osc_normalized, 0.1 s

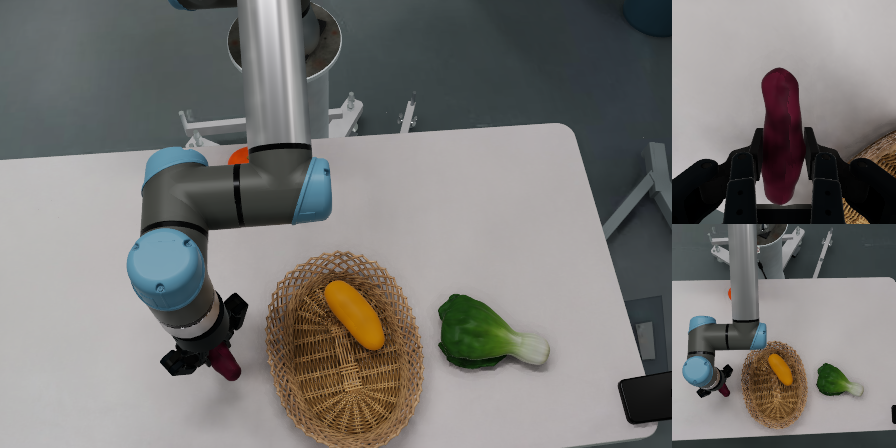R 674 202 73, 0 0 -100, -93 36 0, 35. Camera 850 452 970, -43 -16 -89, -38 92 2

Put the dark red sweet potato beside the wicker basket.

[0.000, 0.000, 0.000, 0.000, 0.000, 0.000, 1.00]
